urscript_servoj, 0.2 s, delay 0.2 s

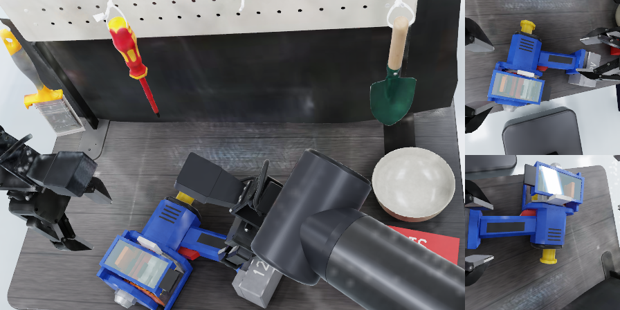R joints -45 -28 74 -85 -29 46 24, 458 -20 101, 17 48 -86, 95 -31 2, 62. L joints -55 50 -80 -96 7 28 -59, 442 179 168, -4 -33 -94, -99 14 -1, 66. Camera 154 -200 856, 49 23 -84, 12 -97 -19
servoj([-0.7860, -0.4822, 1.2846, -1.4772, -0.5108, 0.7961, 0.4217]) # right
rq_move(108) # right
servoj([-0.9620, 0.8651, -1.4031, -1.6776, 0.1232, 0.4905, -1.0283]) # left
rq_move(98) # left

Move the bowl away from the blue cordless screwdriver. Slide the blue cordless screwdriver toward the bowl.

servoj([-0.8032, -0.4599, 1.3203, -1.4438, -0.4876, 0.7502, 0.4694]) # right
rq_move(107) # right
servoj([-0.9569, 0.9497, -1.4099, -1.7158, 0.1105, 0.4931, -1.0358]) # left
rq_move(97) # left
